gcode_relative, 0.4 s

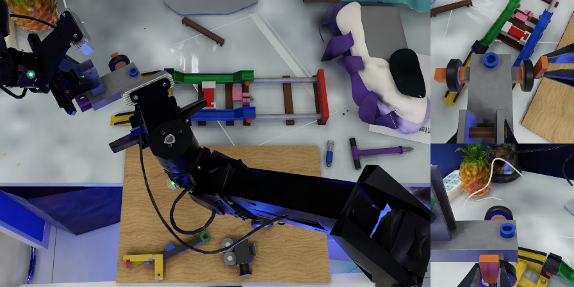R 368 104 158, 86 45 -25, 47 -88 -1, 12. L 396 186 174, 28 -65 -70, -88 -47 9, 22. Camera -5 -2 855, 37 -2 -93, -4 -100 1

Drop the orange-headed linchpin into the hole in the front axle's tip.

T1 G91 G1 X0.1 Y-0.2 Z-0.3 A0.0 B0.0 C0.0 S0.0
T2 G91 G1 X0.0 Y0.0 Z0.0 A0.0 B0.0 C0.0 S0.0
